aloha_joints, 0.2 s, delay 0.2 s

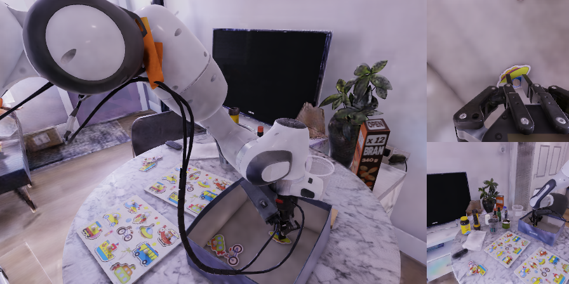R joints -12 51 -9 -94 10 144 7, 621 -234 24, -3 -1 -100, 56 83 -2, 23. Camera 147 -421 599, 66 58 -48, 64 -77 -6
[-0.212, 0.888, -0.155, -1.645, 0.178, 2.519, 0.127, 0.26]

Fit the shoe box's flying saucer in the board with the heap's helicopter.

[-0.220, 0.898, -0.149, -1.633, 0.193, 2.526, 0.119, 0.00]
